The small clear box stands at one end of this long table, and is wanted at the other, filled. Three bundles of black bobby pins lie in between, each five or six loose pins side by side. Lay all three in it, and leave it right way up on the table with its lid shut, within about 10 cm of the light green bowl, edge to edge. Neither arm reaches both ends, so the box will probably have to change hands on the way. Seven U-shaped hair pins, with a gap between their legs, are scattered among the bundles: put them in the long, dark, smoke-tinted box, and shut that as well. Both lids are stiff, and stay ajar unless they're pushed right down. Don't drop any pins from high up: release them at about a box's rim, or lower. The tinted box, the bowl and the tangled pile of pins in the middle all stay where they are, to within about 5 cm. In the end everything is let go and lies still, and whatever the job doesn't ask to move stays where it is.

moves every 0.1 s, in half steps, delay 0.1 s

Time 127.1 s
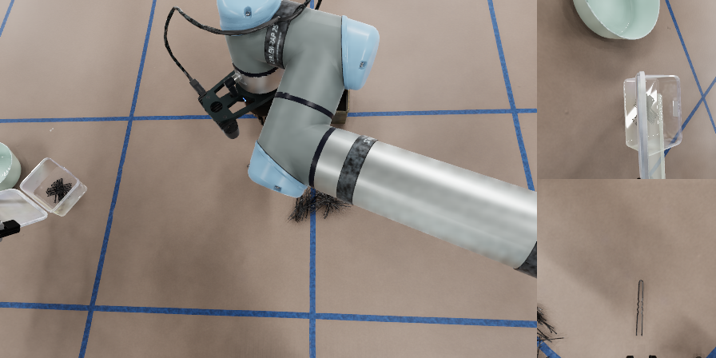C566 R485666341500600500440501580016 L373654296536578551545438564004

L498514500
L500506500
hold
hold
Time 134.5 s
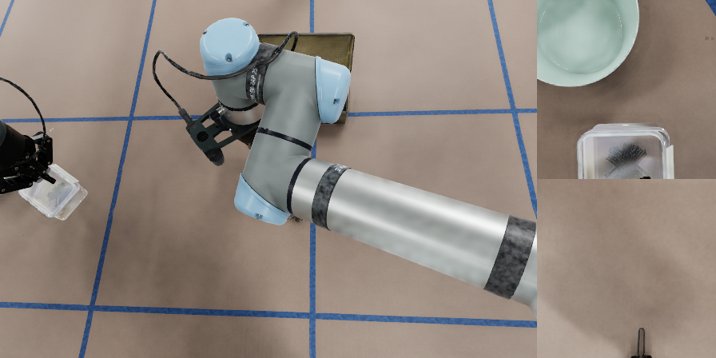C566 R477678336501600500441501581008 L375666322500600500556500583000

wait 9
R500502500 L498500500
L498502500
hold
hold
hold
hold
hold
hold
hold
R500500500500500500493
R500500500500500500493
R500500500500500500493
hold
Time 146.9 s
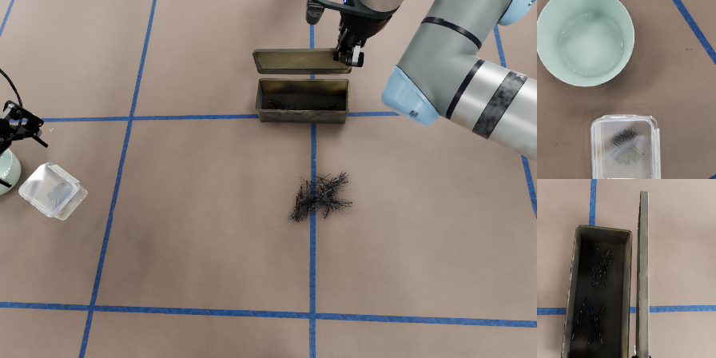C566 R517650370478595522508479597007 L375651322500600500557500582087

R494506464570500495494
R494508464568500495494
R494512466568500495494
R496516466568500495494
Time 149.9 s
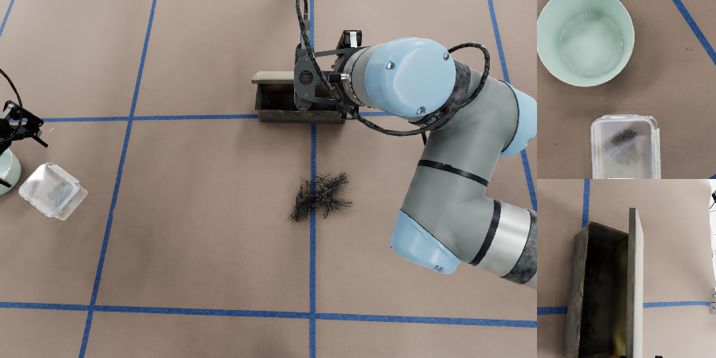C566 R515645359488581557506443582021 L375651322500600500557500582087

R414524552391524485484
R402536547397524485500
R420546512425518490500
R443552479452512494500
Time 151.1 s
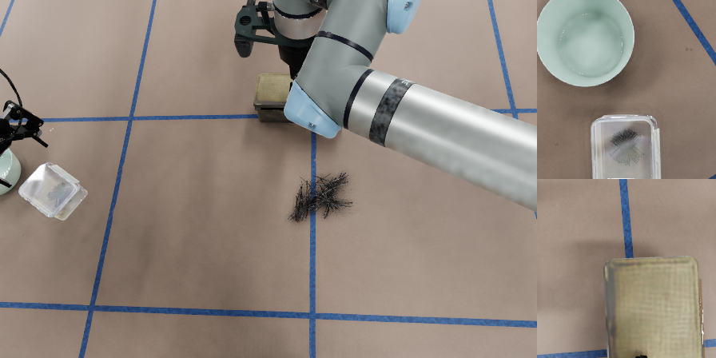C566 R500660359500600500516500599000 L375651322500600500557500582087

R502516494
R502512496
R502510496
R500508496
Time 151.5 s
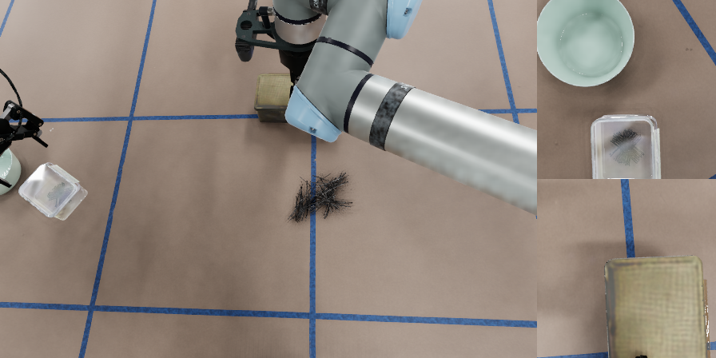C566 R500662359500600500516500599000 L375651322500600500557500582087

R500506496
R500504496
hold
hold
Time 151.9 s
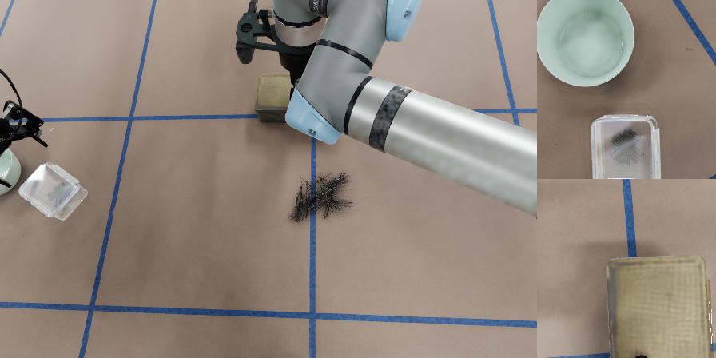C566 R500663358500600500516500599000 L375651322500600500557500582087

hold
hold
hold
R500500500
R500502500
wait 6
R500476500
R500450500
R536424490500500498540
R567402483500500500540
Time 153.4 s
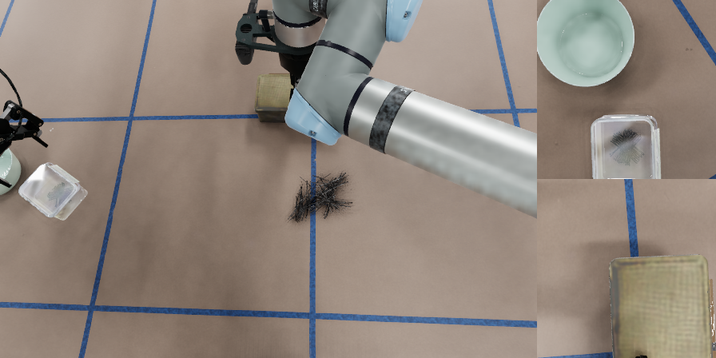C566 R500661358500600500516500599000 L375651322500600500557500582087

R613410473500500500540
R646422461500500500540
R668436454500500500540
R682444449500500500540
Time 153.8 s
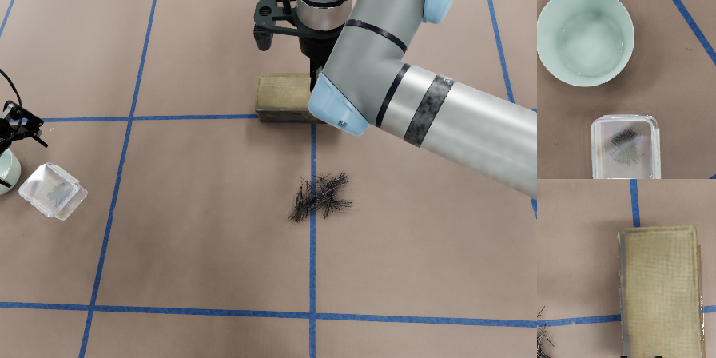C566 R511652355500600500516500599033 L375651322500600500557500582087

R688450445500500500540
R690452445500502500540
R672456450500502500540
R654462455500500500530
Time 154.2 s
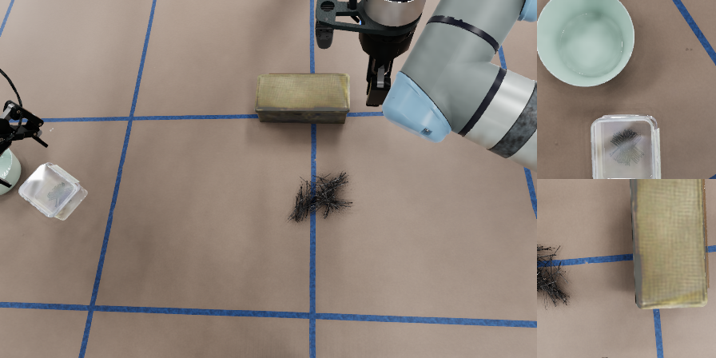C566 R533646348501600500516500599066 L375651322500600500557500582087

R609470469500500500515
R571480481500500502507
R540486490502500502505
R520490497
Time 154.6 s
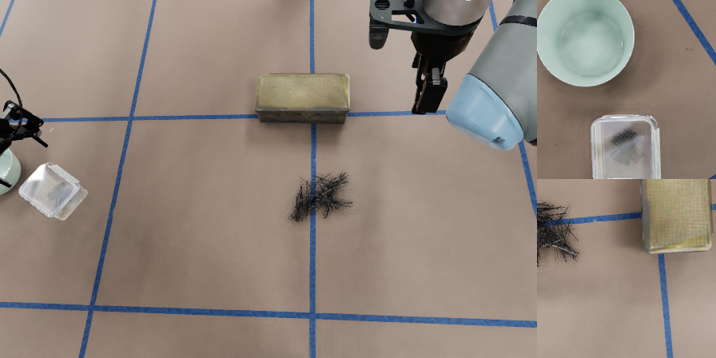C566 R547643344501600499516501599087 L375651322500600500557500582087

R508492500
R504492502
R502494502
R500496502
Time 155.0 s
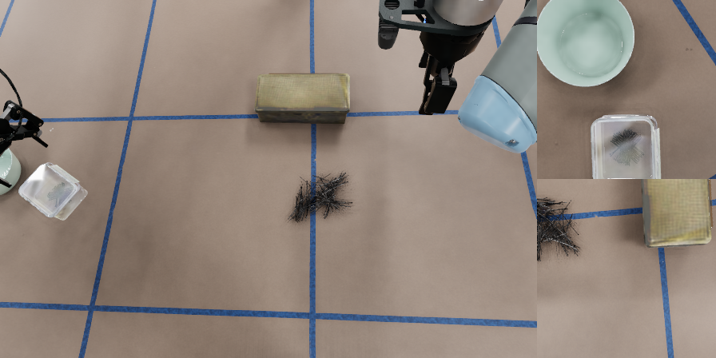C566 R549642343500600500516500599087 L375651322500600500557500582087

hold
hold
hold
hold
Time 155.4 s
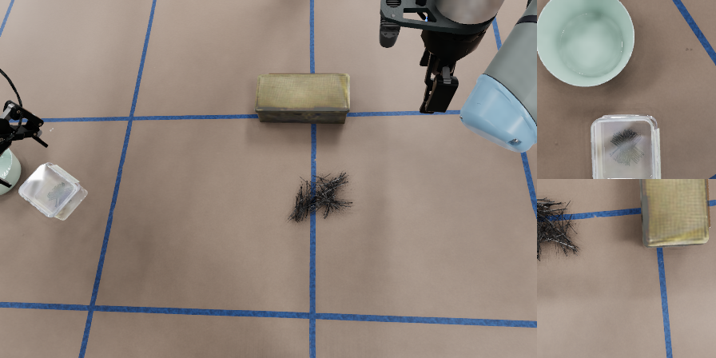C566 R549642344500600500516500599087 L375651322500600500557500582087

hold
hold
hold
hold
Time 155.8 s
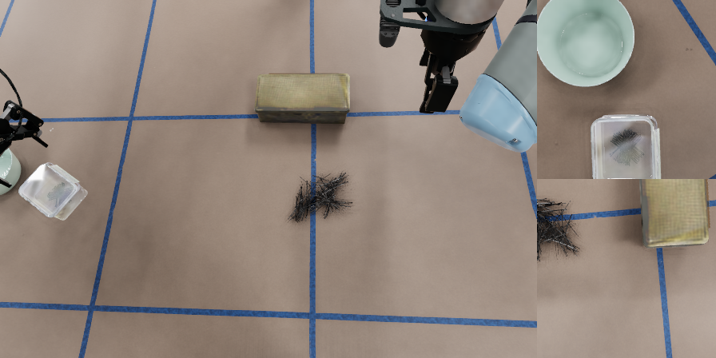C566 R549642344500600501516500599087 L375651322500600500557500582087

hold
hold
hold
hold
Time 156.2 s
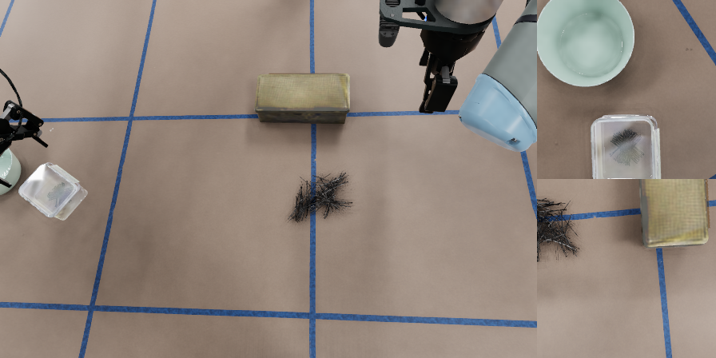C566 R549642344500600500516500599087 L375651322500600500557500582087

hold
hold
hold
hold
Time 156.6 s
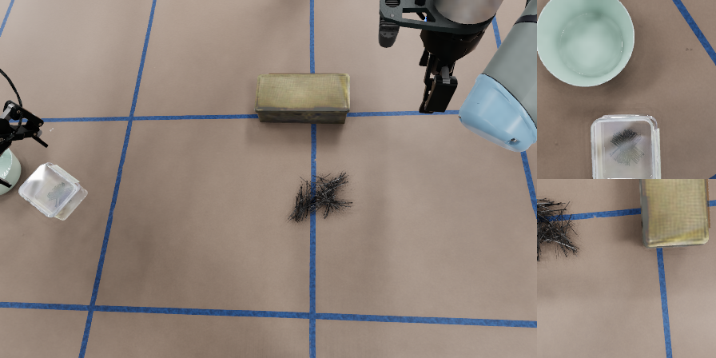C566 R549642344500600500516500599087 L375651322500600500557500582087

done
